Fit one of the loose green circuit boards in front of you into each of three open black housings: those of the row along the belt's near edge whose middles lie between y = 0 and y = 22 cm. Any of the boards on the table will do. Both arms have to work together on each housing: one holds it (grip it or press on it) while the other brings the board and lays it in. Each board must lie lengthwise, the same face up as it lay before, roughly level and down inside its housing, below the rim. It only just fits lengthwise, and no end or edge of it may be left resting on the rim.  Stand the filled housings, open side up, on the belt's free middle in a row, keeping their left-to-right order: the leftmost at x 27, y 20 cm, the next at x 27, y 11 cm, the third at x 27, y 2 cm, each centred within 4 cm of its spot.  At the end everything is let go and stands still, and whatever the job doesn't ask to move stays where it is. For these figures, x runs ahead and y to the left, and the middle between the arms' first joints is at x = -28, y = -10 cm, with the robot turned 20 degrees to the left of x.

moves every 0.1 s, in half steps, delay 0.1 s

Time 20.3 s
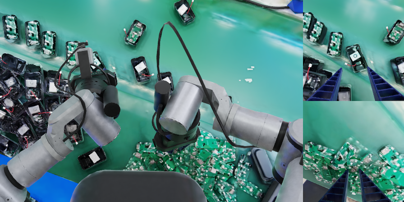C578 R521782271495597478594512533025e577692262 L464771327487576563598501520057e425713242

R500468498 L509502507500470500500e546496527
R516448503500506500490 L512502505500470500500e547492533
R531438506500512498490 L511500507500474502500
R535444507500512498490 L510502503500478500500
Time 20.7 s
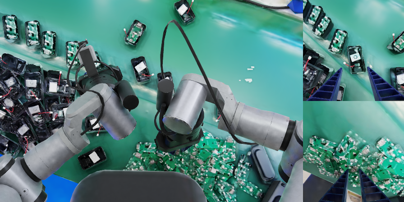C578 R525773270495597476595512528025e582688262 L465771328473576559591501541057e434713246

R541458511500522498490 L505528512500484500500
R555466514498532494490 L497554518500488500500e522486524
R550472520496538494490 L491556515498494500500e510486525
R532472526498538494490 L491542515
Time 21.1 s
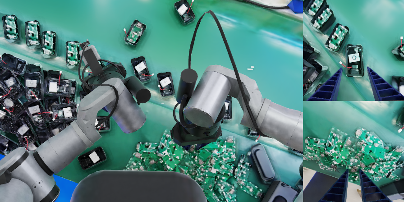C578 R534766272492597475599510508025e590683260 L465779331468577556587500550057e439711250

R511472535498538494490 L495522508500500502460
R495472540496538494490 L502508502500500500460
R472472552496536496490 L508500499500502500460e491490517
R458472555496534496490 L506500500500502500460e489488519
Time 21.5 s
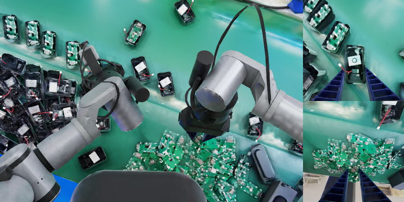C578 R533761279489596474598506480025e590681262 L464782332468577556586500550043e440710251

R467480541498522498490 L502498502500502502460
R465482539498518498490 L502500502500500500460
R455482541496524498490
R453480544498522500490
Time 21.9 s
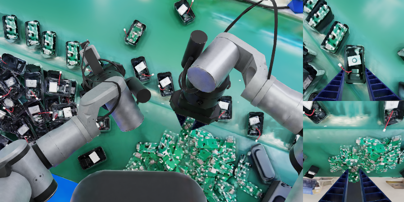C578 R525757287486595474593504463025e583681266 L464782332468576556587500550043e438709253

R468486532498516498490 L500486500e483486517
R474486526498514498490 L500472500e478484522
R483490517500508500490 L506446502502506502490
R495494508e499484510 L512432493500510500490
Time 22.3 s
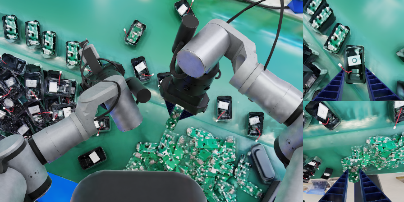C578 R520755292484595474589502454025e578680270 L464777331468576556587501549043e435707255

R498498502e501482508 L510450495500508498490
R504498504 L521476484502520498490
R500496502 L530492466500532500490
R498496504 L537500455500538500490
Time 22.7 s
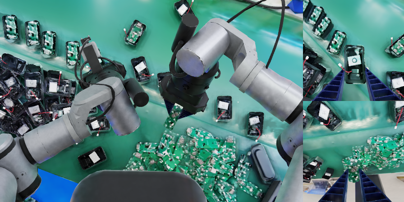C578 R520755292484595474589503454025e578679271 L468770328476576560593501536043e429707255

L539500455500538498490
L537500455500538500490
L539498455500538500490
L539498455498538500490
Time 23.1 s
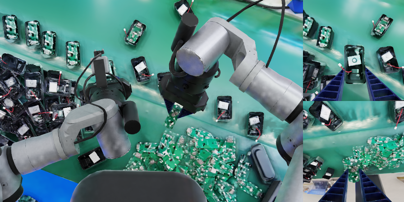C578 R519755293484595474589503454025e578678271 L475770320491576564599501513043e422707251

L537500453498538500490
L537500455500538498490
L537500453500538498490
R486504505500502500490e489492509 L535500453498538500490
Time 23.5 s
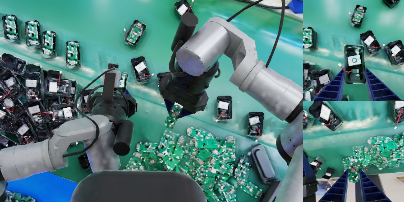C578 R519755293484595474589503454025e577678271 L483769312509576564599500485043e415706249

R473506510498506500490e475494514 L537500453498538500490
R453510520498508498490 L533498459500536500490e479494490
R445514522498510498490 L527498464500530500490e483496491
R449512520500510500490 L520500468498522500490
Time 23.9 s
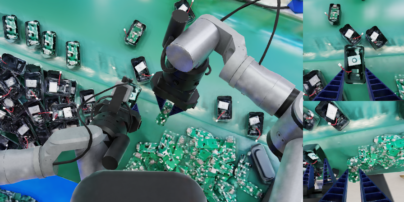C578 R511757296483595474587502450025e570678274 L490769302527576559591500458043e410704249

R461510517500510500490 L516500477498518500490
R467508512498506498490 L515498483500514500490
R473508512498506498490 L511500485500512500490
R481506509 L509500487500510500490
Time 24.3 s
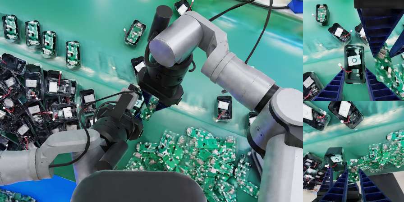C578 R503759298482595474584501446025e562679276 L493769298533576555586500448043e408703249

R484504507 L505500492500508500490
R486504505500502500490 L505500492500508500490
R488504505 L503502492
R490504505500504500490 L503502492498504500490
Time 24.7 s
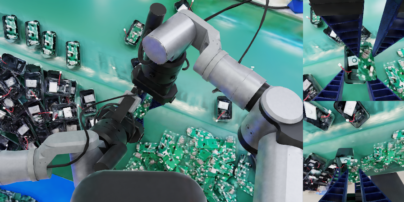C578 R501760299482595474583501444025e558679276 L494769297536576554583501444043e407702249

R488502505 L505500492498504500490
R490502505 L504500494500506500490
R490502505 L504500494
R496502504
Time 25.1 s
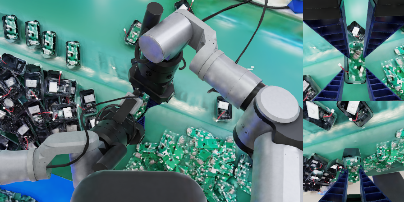C578 R499760300481595474582501443025e556679276 L495769296537576553581500442043e407702249

hold
hold
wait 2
R493508492504502496508
R489516487510502493500
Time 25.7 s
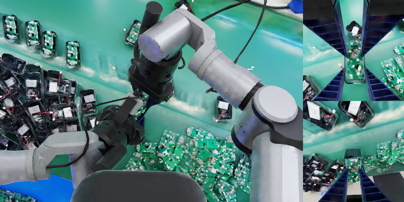C578 R498760301482595475582501442025e556679276 L495768296537576553581501442043e407701249

R491520485508498495500
R499522492504498496500
R506514504
R509506507
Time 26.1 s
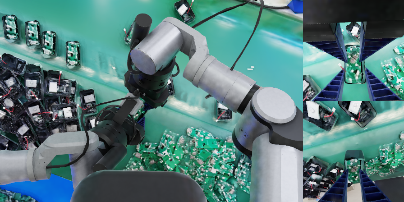C578 R497764299485597480582500443025e556680276 L495768296537576553581500442043e407701249

R509502507500500500514
R504500504500500500506
hold
hold
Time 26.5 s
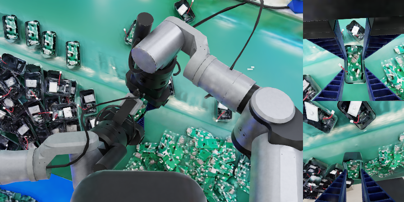C578 R498764300485597479582500443032e556680276 L495769296537576553581501442042e407701249

hold
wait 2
R502482502
R504464500
R530446496
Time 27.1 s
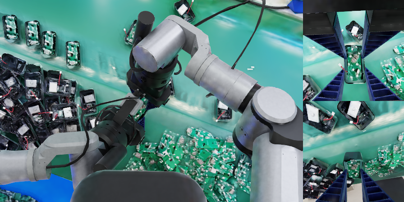C578 R498762300485597479582500442031e557679276 L495768295537576553581500442042e407701249

R555438490
R554450492
R537466489
R517484491
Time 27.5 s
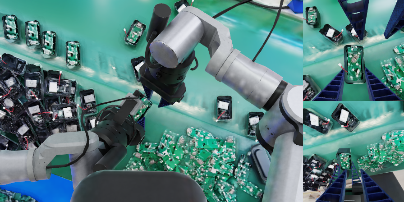C578 R507751300485597480582501443031e567675276 L495768295537576553581500442042e407701249

R508496493
R500502494
R500502496
R500502496
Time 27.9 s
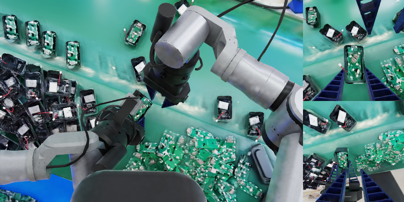C578 R509750299485597480582501443031e570674276 L495768296537576553581500442042e407701249

R500502496
R500502496
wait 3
R517502491498498498509 L493502515
R535502483498494496509 L488502527500498500490
R546516471496488494505 L480500550500494502490
R545530459493484492500 L478498560500492502490
R545534455491484493500 L477498566500494500490
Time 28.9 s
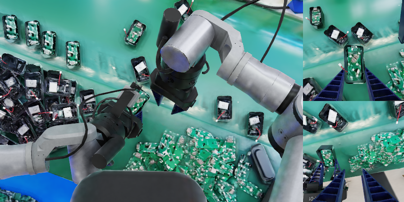C578 R515752294489597476585497448039e572675274 L493769302536577553583500444042e407700251

R521542456493486492500 L475500564500494500490
R499552456495488492500 L471500568502492502490
R484558453494486494500 L473498568502492502490
R492538471496490496500 L481498546
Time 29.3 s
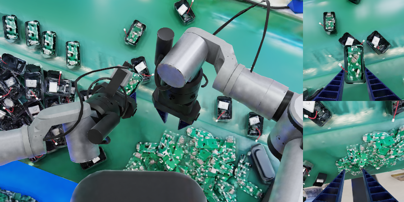C578 R518761285497596471590490457039e572680273 L488769314533577555585500448042e407696255

R490538473498492496500 L481498548500496500490
R484548469498490496500 L480500556498494500490
R479558455494488494500 L471496572500492502490e511496513
R488540473496492494500 L483498547e508502505
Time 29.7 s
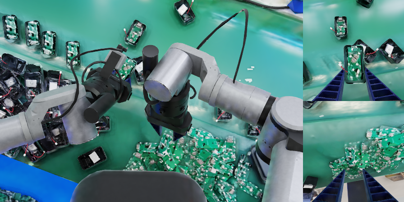C578 R515772277503595467593485465039e566685272 L483769327530578556587501451042e408694259

R495516490 L483500545500494498490
R500502504 L480502556500492498490
L473496572502490500490
L475498572500492500490
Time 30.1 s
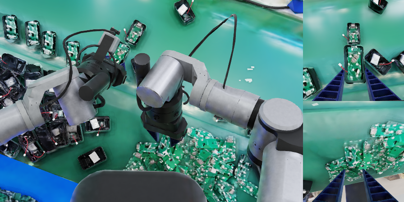C578 R514774276505594466593483466039e563687271 L480769336528577557590500455042e410693261

L475498572500492500490
L473498572500492500490
L475502570500492500490
L473506574502492502490
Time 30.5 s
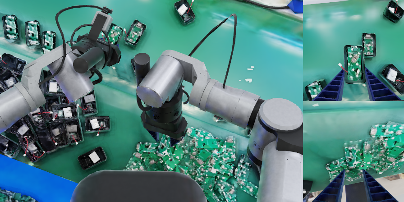C578 R514774276505594467593483467039e563686271 L474770351525578558592500461042e417690267

L475508568500492502490
L479532548500494500490
L486556531
L491550511
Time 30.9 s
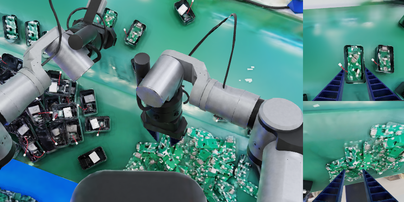C578 R514774276505594467593483467039e563686272 L471776361523577559593500463042e426690270

L492532507
L498528506
L502520500500498500515
L498506502500498502515
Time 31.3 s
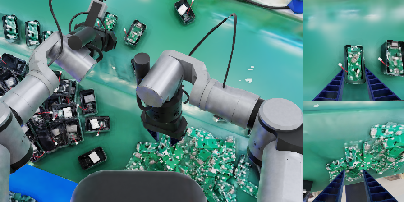C578 R514774276505594467593483467039e563686272 L470782362522577559593500464042e432692270

L498502500500500502514
hold
hold
hold
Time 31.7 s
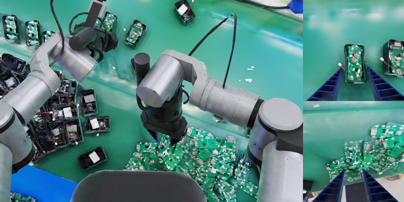C578 R514774276505594467593483467039e563686272 L470783362521578559594501465057e431692270

hold
L500480496
L497464490
L510456469500510498500
L527456452500516498500
L529462454500516498500e448502480
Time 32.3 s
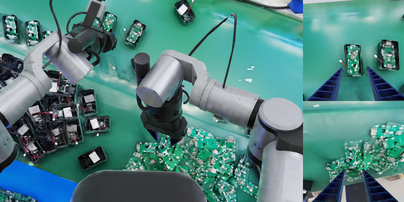C578 R514774276505594467593483467039e563686272 L471774357524578558592501461057e422691268

L540480451500522498512e468510480
L544494447500526498512
L546500442500526500507
L546502444502526500500
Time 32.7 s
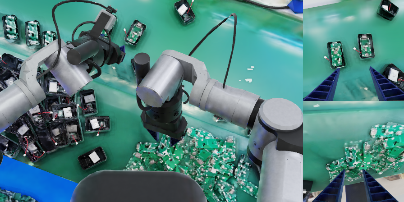C578 R514774276505594467593483467039e563686272 L480771347534577554584500446068e416691265

L546502442500526500500
L542502447500524498500
L528500468500516498500
L520502472500512500500
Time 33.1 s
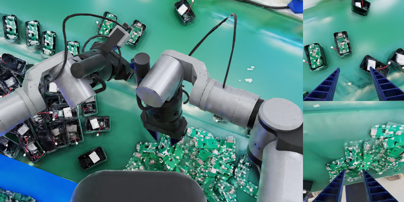C578 R514774276505594467593483467039e563686272 L487771338542577548575500434068e413692264

L518500475500512500500
L522500474500514500500
L514502479500510500500
L513500485502508500500
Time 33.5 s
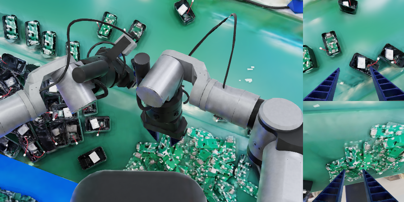C578 R514774276505594467593483467039e563686272 L491772333546577544569500428068e413691264

L509500487500506500500
L507502487500506500500
L507500491
L507500491500504500500
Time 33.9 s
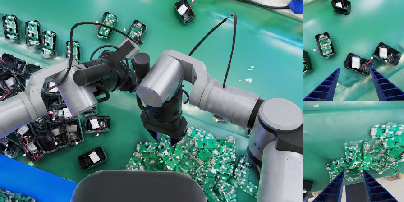C578 R514774276505594467593483467039e563686272 L494772330548577542566500425068e413691264

L507500489500504500500
L507500489500506500500
L504500496
hold
